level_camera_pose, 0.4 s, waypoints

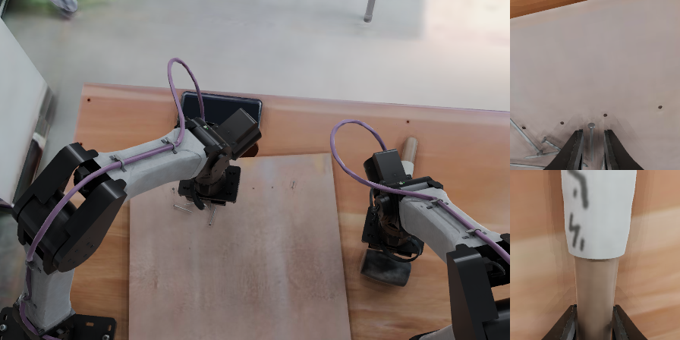R 249 1042 236, 14 99 -2, 95 -14 -26, 22. L -80 1039 323, 0 100 -1, 99 0 -14, 13. Camera 1064, 0 94 34, 100 0 0
R562761309514599498595486474022 L480760331500600499599500486013

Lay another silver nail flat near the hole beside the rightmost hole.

R562761306514599493595484474050 L478764328496600495599504485013
